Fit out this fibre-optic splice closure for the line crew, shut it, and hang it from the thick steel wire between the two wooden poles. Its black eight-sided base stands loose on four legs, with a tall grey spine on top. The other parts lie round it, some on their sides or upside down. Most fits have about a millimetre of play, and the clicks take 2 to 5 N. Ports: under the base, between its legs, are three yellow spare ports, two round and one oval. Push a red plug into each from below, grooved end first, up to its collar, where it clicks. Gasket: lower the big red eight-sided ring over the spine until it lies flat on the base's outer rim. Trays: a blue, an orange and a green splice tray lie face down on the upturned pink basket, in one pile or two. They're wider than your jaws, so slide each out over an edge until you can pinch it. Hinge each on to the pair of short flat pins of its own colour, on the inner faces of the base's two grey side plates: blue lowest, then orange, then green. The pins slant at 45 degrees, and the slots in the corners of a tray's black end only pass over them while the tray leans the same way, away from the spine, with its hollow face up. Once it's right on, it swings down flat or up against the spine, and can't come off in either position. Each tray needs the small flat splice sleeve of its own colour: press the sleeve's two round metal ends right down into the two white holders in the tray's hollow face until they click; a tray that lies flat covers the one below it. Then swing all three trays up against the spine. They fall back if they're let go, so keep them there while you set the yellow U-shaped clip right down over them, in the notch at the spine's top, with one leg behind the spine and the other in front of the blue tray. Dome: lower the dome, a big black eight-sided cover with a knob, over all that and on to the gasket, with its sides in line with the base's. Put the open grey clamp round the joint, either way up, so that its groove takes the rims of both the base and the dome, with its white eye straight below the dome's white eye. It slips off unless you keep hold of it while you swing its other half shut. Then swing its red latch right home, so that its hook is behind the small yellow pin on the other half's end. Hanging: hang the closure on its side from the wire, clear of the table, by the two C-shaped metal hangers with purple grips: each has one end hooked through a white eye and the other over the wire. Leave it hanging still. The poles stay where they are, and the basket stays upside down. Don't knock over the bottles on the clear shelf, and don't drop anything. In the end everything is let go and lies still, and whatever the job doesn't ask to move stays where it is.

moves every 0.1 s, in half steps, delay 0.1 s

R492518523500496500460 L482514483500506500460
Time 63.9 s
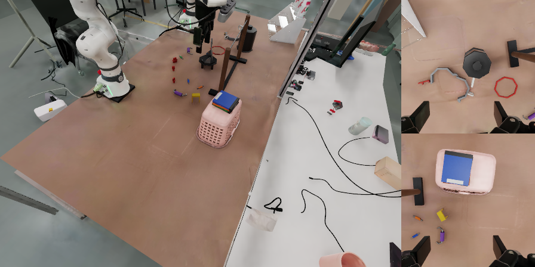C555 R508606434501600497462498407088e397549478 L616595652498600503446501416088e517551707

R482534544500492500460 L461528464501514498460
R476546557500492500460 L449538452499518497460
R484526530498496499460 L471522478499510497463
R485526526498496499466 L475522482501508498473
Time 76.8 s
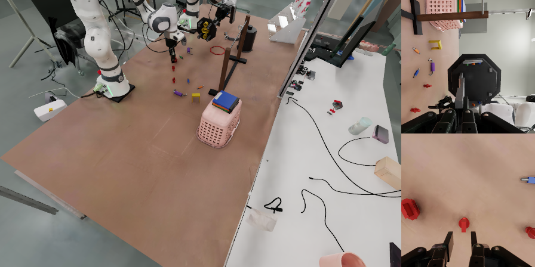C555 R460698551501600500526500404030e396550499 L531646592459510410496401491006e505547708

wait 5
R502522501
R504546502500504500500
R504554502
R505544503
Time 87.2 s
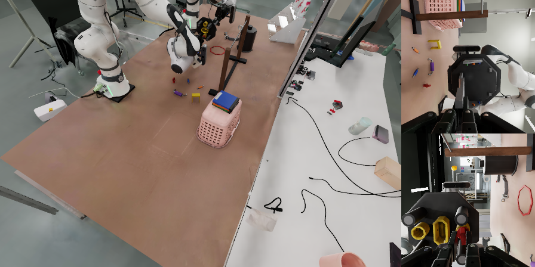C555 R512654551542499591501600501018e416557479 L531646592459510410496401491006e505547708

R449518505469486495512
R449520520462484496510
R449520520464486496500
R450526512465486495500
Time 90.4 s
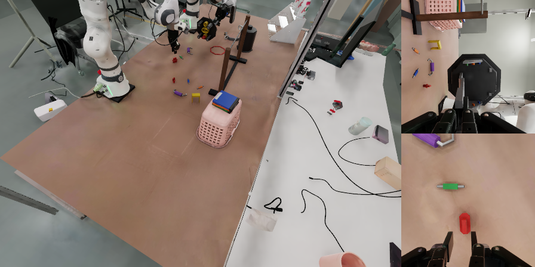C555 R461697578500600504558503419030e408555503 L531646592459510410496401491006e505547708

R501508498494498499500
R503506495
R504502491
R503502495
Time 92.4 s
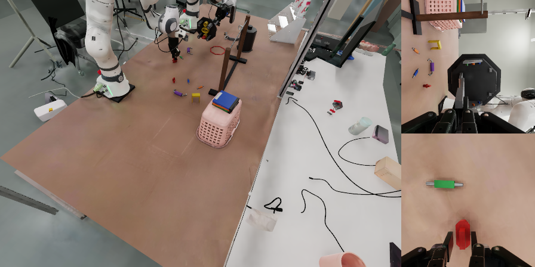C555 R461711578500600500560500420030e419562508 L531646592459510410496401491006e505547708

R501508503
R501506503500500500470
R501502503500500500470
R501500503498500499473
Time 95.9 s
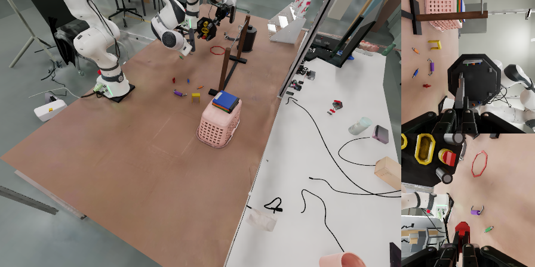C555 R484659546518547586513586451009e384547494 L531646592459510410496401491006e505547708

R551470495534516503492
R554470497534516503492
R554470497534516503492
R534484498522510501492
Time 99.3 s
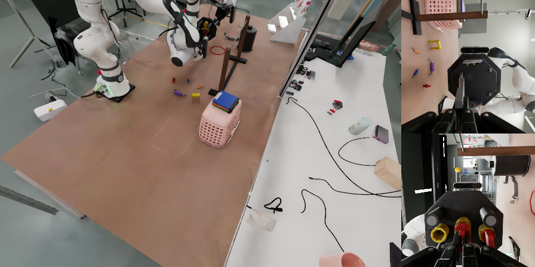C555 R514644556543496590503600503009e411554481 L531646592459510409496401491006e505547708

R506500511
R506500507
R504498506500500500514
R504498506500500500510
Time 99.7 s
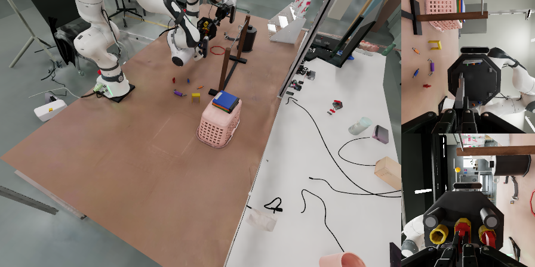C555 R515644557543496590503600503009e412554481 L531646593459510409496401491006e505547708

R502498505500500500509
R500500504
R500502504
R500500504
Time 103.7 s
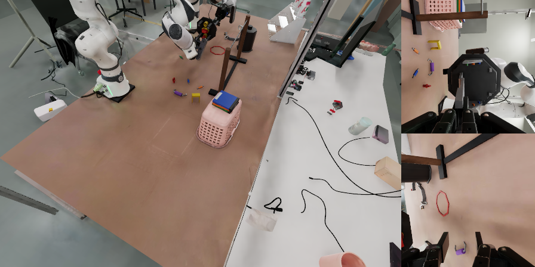C555 R504673539533571562464571439042e397549490 L531646592459510410496401491006e505547708

R445544466467502520500
R465526471479502512500
R463524471482502511500
R453528467478502514500
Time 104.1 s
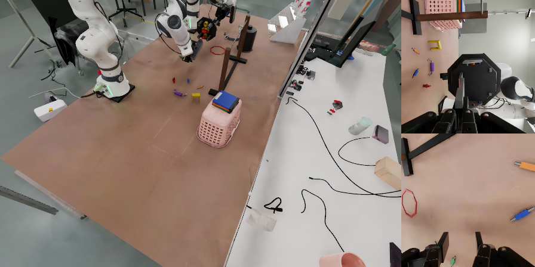C555 R496680534526584547457554427042e394548493 L531646592459510410496401491006e505547708

R450532466475502515500
R452526471476502513500
R447528467476502513500
R443532460474502514500
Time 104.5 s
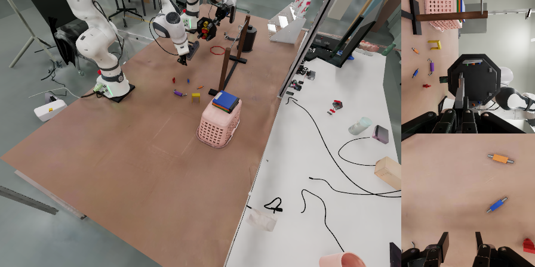C555 R486686529518593533452537421042e390548494 L531646592459510410496401491006e505547708

R444528463474504512500
R446528464476504513500
R446530464476502513500
R468516474485502508500
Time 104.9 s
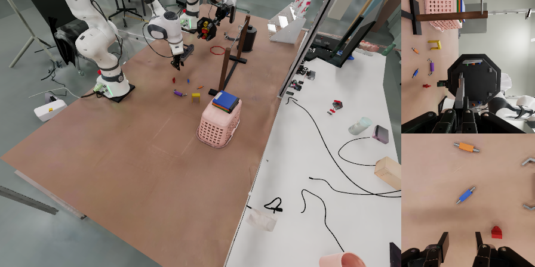C555 R475692523509598517448519417042e387548496 L531646592459510410496401491006e505547708

R476512480489502506500
R473514477489502506500
R469516477488502507500
R476510480489502506500
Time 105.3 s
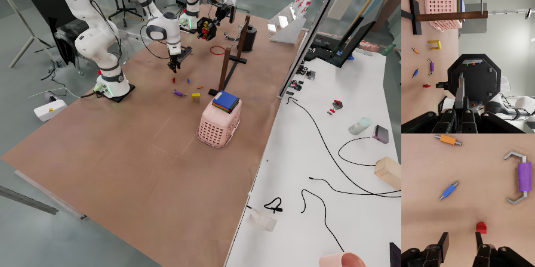C555 R470696520505600508447510416042e387548496 L531646592459510410496401491006e505547708

R483508483491500505500
R483508483491500505500
R483508483494502504500
R485508484494502504500
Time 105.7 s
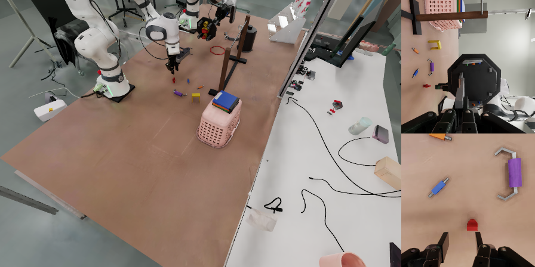C555 R466697518502600503446504416042e386548497 L531646592459510410496401491006e505547708

R485508484494502504500
R486506487494500504500
R492502489
R495502491
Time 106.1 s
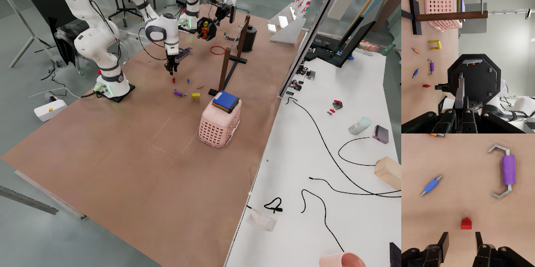C555 R464698517501600501446501416042e386548497 L531646592459510410496401491006e505547708

R497502492
R497502492
R497500492
R497500492
R499500493
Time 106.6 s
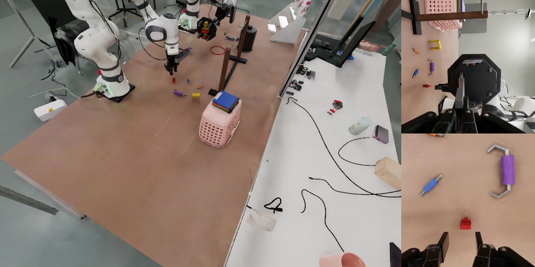C555 R464698517500600500446500416042e386548497 L531646592459510410496401491006e505547708

R498500495
hold
hold
hold
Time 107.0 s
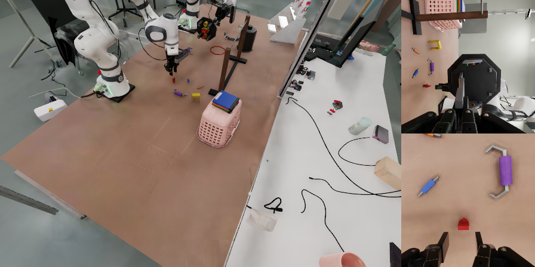C555 R464698516500600500446500416042e387548497 L531646592459510410496401491006e505547708

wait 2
R501524503
R501546503
R504556502
R505546498
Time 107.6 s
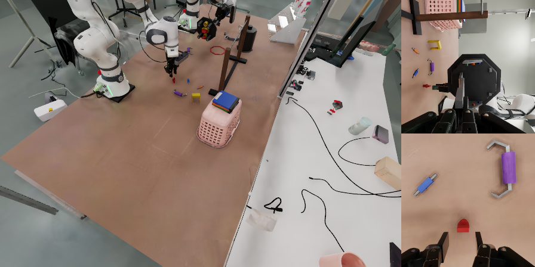C555 R464704516500600500446499416042e393548494 L531646592459510410496401491006e505547708

R507528499
R503524504
R503516504
R501512503
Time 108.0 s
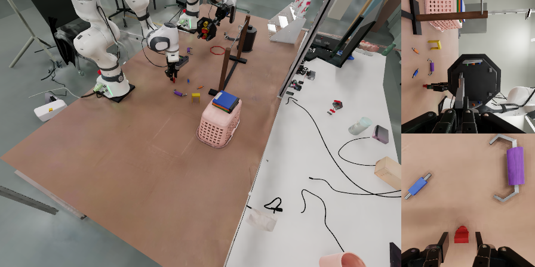C555 R464710516500600500446499416042e403551488 L531646592459510410496401491006e505547708

R504506502
R502508501
R504506502500498500460
R501504503500498500460
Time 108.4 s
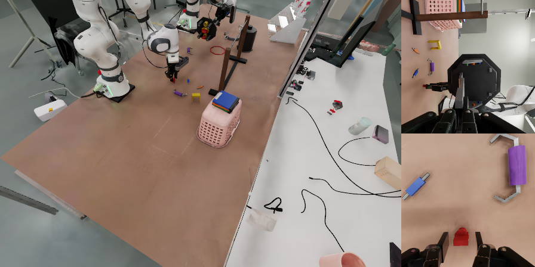C555 R464711516500600499446499416041e405552487 L531646592459510410496401491006e505547708

R503500504500500500461
R499500502500500500471
R502500501500500500480
R502500501500500500480
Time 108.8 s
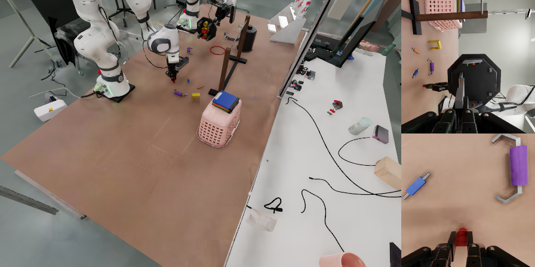C555 R464712516500600499447499415021e404551488 L531646592459510410496401491006e505547708

R500500500500500500480
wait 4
R504470502504500497490
R508440506506500496490
R519422511518498489490
R526430525529496485490
R537436529542496480490e435492527
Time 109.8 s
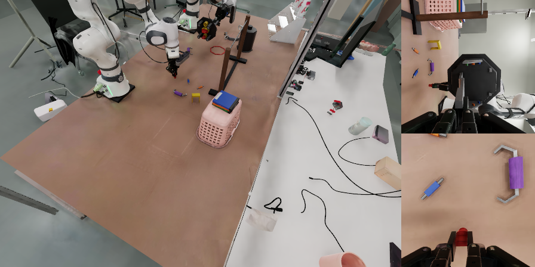C555 R467701518504600505447507415021e392548495 L531646592459510410496401491006e505547708

R545430526546496477490e440494514
R547420535547496475490e441494508
R548420540548496474490e451496501
R543430531542496476490
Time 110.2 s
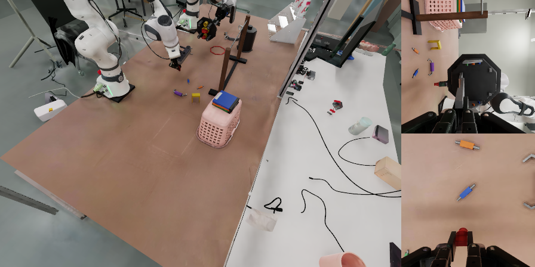C555 R475689523517593532452536420021e382547497 L531646592459510410496401491006e505547708

R536444523535498481490
R536444526535498481490
R538440527536496479490
R538442522536496479490
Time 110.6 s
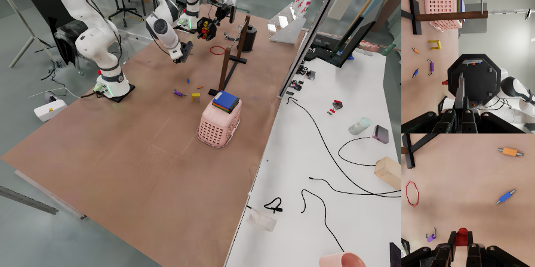C555 R483676528529578556460563433021e378547496 L531646592459510410496401491006e505547708

R538442522533498480490
R540442523533498480490
R537442524533498480490
R539442520535498481490
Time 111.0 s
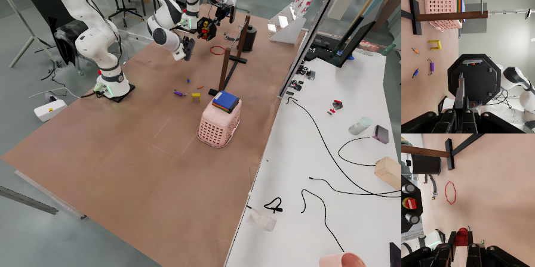C555 R490665533536560571470580448021e379547494 L531646592459510410496401491006e505547708

R539442520535498481490
R540442523535496481490
R541442521533498480490
R539444520533498480490
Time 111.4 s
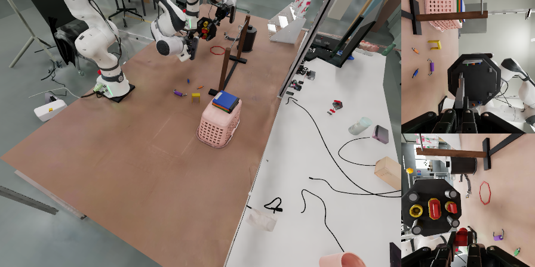C555 R499651538541531586484595473020e386547490 L531646592459510410496401491006e505547708

R539442520533498480490
R539442520536498479490
R542442519536498479490
R524468511520500490490
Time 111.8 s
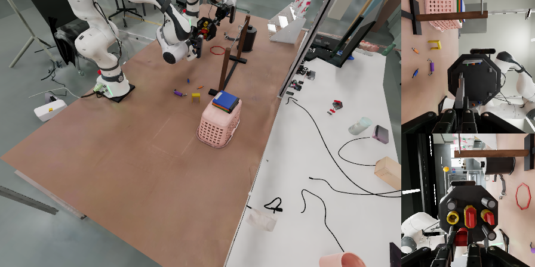C555 R505640542542507590496600494020e395548486 L531646592459510410496401491006e505547708

R510492502
R498496499
R497496501
hold
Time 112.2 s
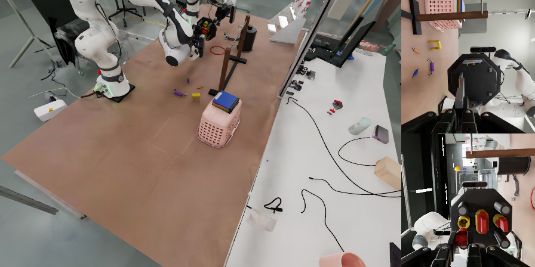C555 R508636544542497591501600503020e399549484 L531646592459510410496401491006e505547708

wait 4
R509496518
R516494532499502497490
R522496543
R518500537
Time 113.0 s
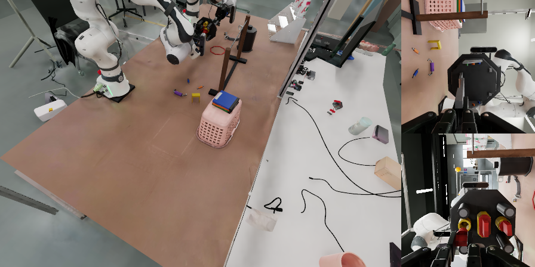C555 R510635548543497590502600503020e400550485 L531646592459510410496401491006e505547708

R512500521
R508500515
R508498515
R507498512
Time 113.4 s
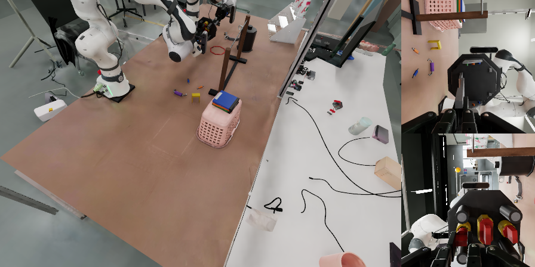C555 R512635553543497590502600503020e401550486 L531646592459510410496401491006e505547708

R507500512
R507500510
R506500511
R507500512
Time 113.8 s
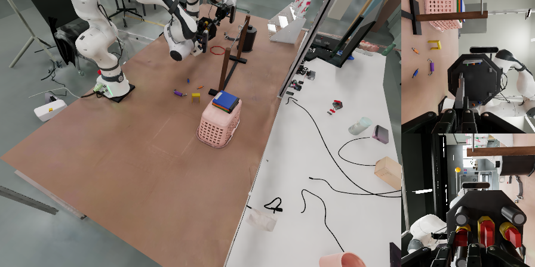C555 R514635555543497590502600503020e402551486 L531646592459510410496401491006e505547708

R507498512
R507498514
R504498511
R503498508
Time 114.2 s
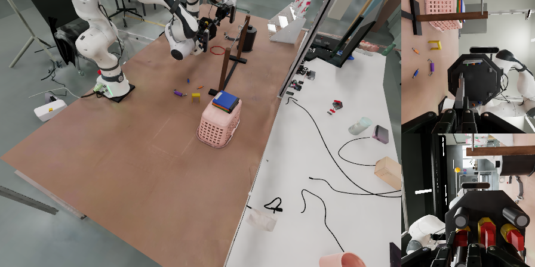C555 R515635557543497590502600503020e403551486 L531646592459510409496401491006e505547708

R501498507500500500514
R501498507500500500510
R501498507500500500510
hold
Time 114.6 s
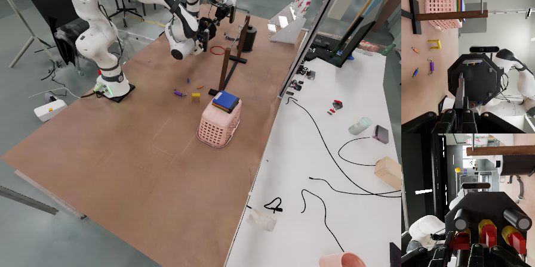C555 R515635558543497590502600503029e403551486 L530646592458510410496401491006e505547708

L507500503
hold
hold
hold
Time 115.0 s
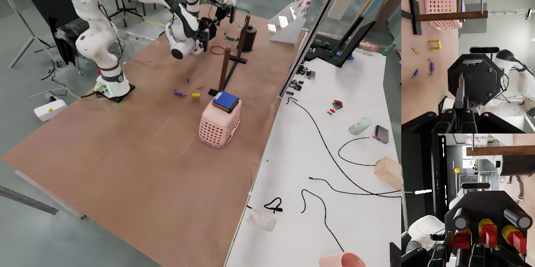C555 R515635558543497590502600503030e403551486 L531646592459510410496401491006e505547708

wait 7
R490500478
R480502458
R473502439
R473500439497500501500
R493504439488500507526 L496502494506510496494
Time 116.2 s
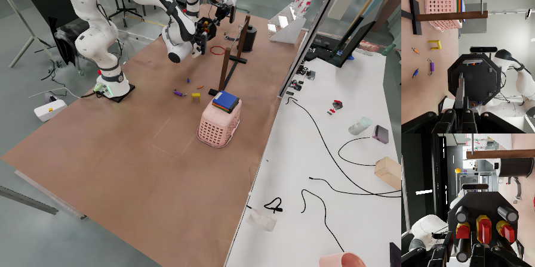C555 R511636549544497590502600503030e400550485 L531646592459510410496401491006e505547708

R511508434479500512526 L490504489512518493494
R522510433476500513523 L491504482518522491494
R522510435476502513513 L491506481515520492494
R521514432476502513500 L490508484515520492494
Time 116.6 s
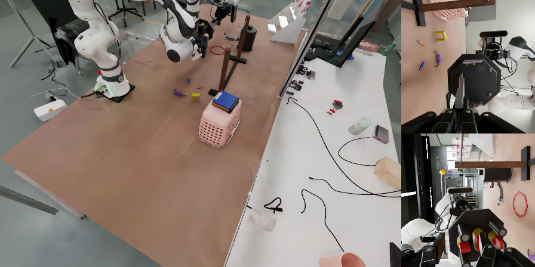C555 R513638535544513589494599489055e396549485 L529646590449520416489402484006e505547707

R521510432476502513500 L494508484513518491494
R513504462488500507500 L498504490510510493494
R511508461486500507500 L494504489509512495494
R513514449482500511500 L492508489511516492494
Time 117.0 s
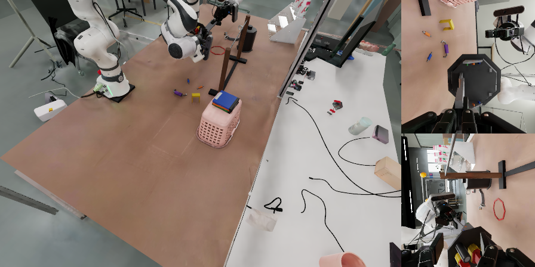C555 R517639524544526586487596477057e394548484 L527646588442528424483404478006e506548706

R526510426475502515500 L491506481512522488494
R524506430476500513500 L494506480512520488494
R522514435476500513500 L492508483512520488494
R522512433476502513500 L492508483512518488494
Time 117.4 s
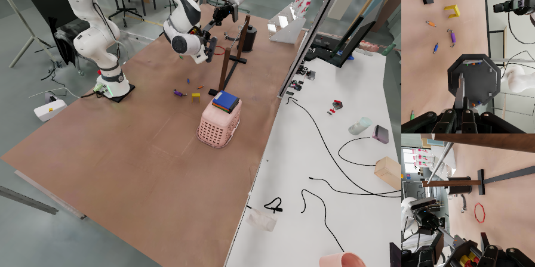C555 R520642510541545580478589461057e395549482 L524648586434540436471408473006e509549703

R515506458486502507500 L497504488508510493494
R514506460486500507500 L497504488506512492494
R516512448482500511500 L494508489508516488494
R526510426475502515500 L491506481510520487494
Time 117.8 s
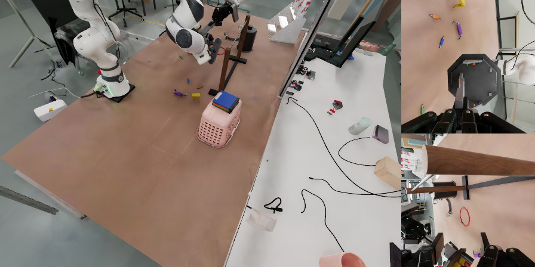C555 R523644499538557573472582450057e397549480 L523649585431548446462412471006e510550701

R524508430478502514500 L493504477509520486494
R522512433476502513500 L495508482509520486494
R523510431476502513500 L492506483509520486494
R515504458486500507500 L495502487504510491494
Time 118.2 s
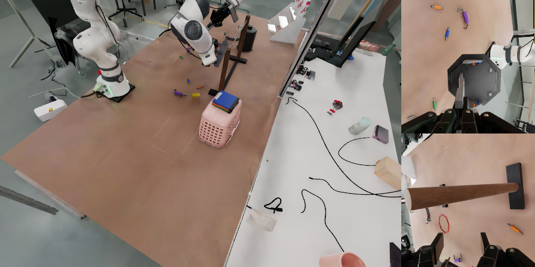C555 R527647484532572561463569438057e401551478 L521650582429558460449419472006e513552697

R515506458486500507500 L497504488504510491494
R516510446482502511500 L495506487506516487494
R526508426476502513500 L490506480507522486494
R519504460488500507500 L496502480503512493494
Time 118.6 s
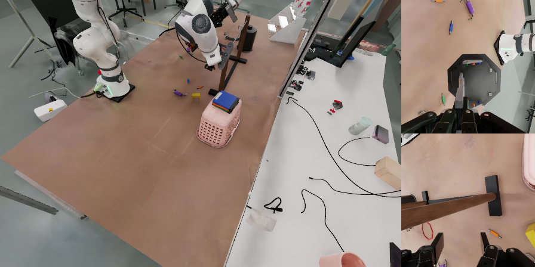C555 R530649473528581551458558430057e405552475 L519651580431566471439425474006e514553694

R514506460486502507500 L499504488502510492494
R516506448480502510500 L498506490502516486494
R525506428474502512500 L489504482506520483494
R529510429478500514500 L489504475505520485494
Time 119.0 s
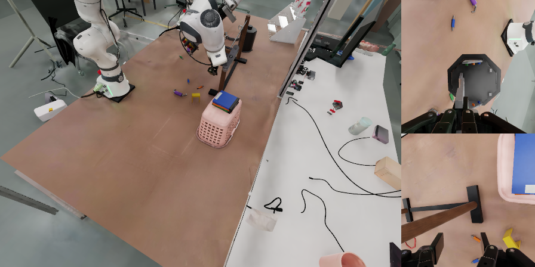C555 R533650462522589540454546424057e410555473 L518652578434572480431431479006e515555691

R524510430476502513500 L494508480502520486494
R522506433476502513500 L495506482503520484494
R515500463486500507500 L493502486502510490494
R516502461488500507500 L494502484501510489494
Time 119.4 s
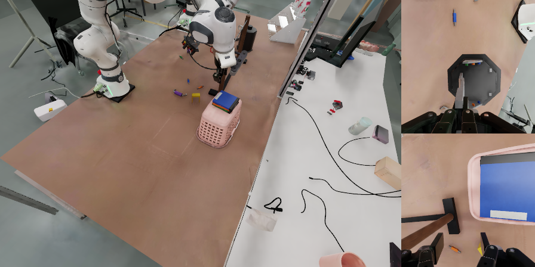C555 R537653449514596525450529418057e418560469 L515653575440580491421440487006e516557686

R519504445482502509500 L496506485499516488494
R525508428476502513500 L491506481501522483494
R528508431476502513500 L487506476500520485494
R525506432476502513500 L494506480499518484494
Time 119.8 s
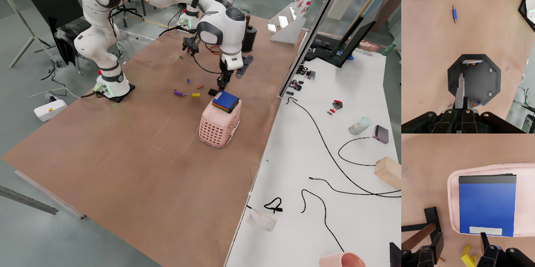C555 R540655437507599512448514416057e425565467 L514654573448585498415448497006e515559683

R525504432476502513500 L493506481499520484494
R517502459486500507500 L496504485500512491494
R510498489 L491504481499516488494
R500492504 L493508477496524480494
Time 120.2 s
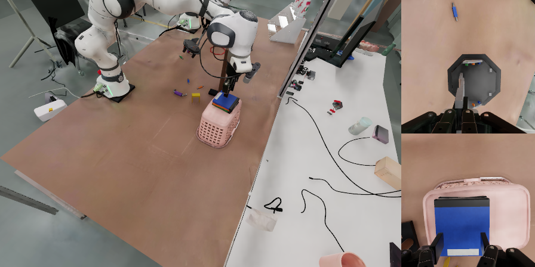C555 R544657426499600499447499415057e432572466 L512655571456590504410456507006e514560679

R503494504 L482508472495530473494
R503500504 L478508467494530475494
L491512472491530476494
L492512470490530478494
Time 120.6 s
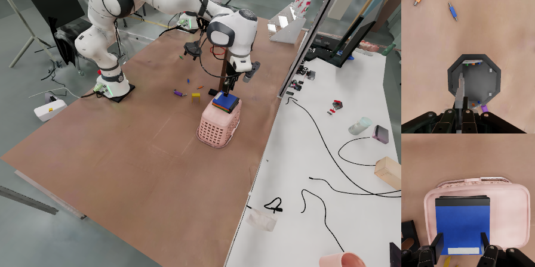C555 R544656426500600499447499415057e432572466 L510657567474596509408473528006e510561676

L485510471488530479494
L484510473488530479494
L487512472486528478494
L486512474486530478494
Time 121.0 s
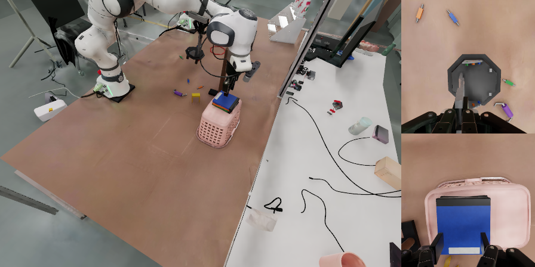C555 R544656426500600499447500415057e432572466 L507659562491599505413490549006e507562675

L484512473483530479494
L484514473482530481494
L493520481488520488494
L496524489495508496494
